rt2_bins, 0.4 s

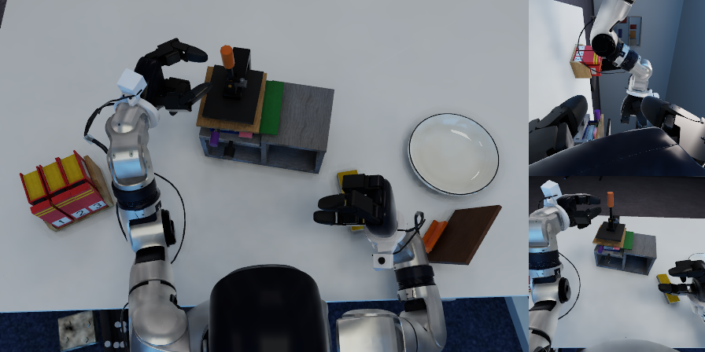R 195 -96 185, 8 100 -1, 0 1 100, 54, tips -15 50 131, -17 114 128, -49 43 59. L 405 87 260, 14 -99 6, 99 15 8, 40, tips 9 57 127, 10 106 135, 46 40 57. Camera 1 0 849, 36 -1 -93, -2 -100 0

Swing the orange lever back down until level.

0 128 128 128 128 128 128 96 128 128 128 128 128 128 128 128 128 135 124 132 119 139 129 135 128 128 128 128 128 128 128 128 128
